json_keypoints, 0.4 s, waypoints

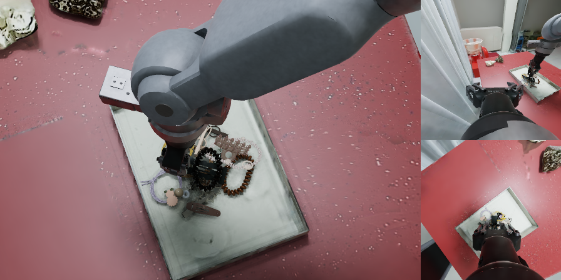R 392 34 65, 1 1 -100, 85 -52 0, 37. L 300 345 213, 78 -21 -59, -27 -96 -2, 102. Camera 109 69 1021, 30 -8 -95, -26 -97 0
{"right": {"points": [391.0, 33.1, 184.8, 367.2, 49.0, 64.7, 416.2, 18.9, 64.8]}, "left": {"points": [205.5, 369.5, 283.4, 283.4, 286.0, 212.1, 315.9, 403.3, 214.3]}}

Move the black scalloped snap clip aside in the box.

{"right": {"points": [394.1, 34.0, 153.2, 369.4, 48.9, 33.1, 419.4, 18.9, 33.3]}}
